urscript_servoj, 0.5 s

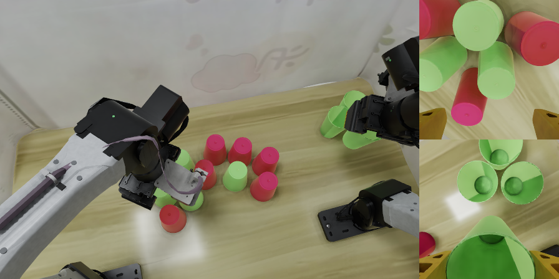R joints 6 52 58 -82 7 34, 155 -313 181, 26 -9 -96, -48 -88 -5, 58. L joints -47 85 70 -74 1 81, 172 123 136, 1 -2 -100, -78 62 -2, 69. Camera -5 61 713, 37 -10 -92, -25 -97 0
servoj([0.1045, 0.9036, 1.0178, -1.4332, 0.1201, 0.5942]) # right
rq_move(97) # right
servoj([-0.8226, 1.4780, 1.2198, -1.2922, 0.0120, 1.4197]) # left
rq_move(68) # left

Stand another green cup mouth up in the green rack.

servoj([0.0788, 0.9164, 0.9886, -1.4282, 0.1264, 0.5886]) # right
rq_move(124) # right
servoj([-0.8288, 1.4813, 1.1859, -1.2818, 0.0083, 1.4354]) # left
rq_move(65) # left
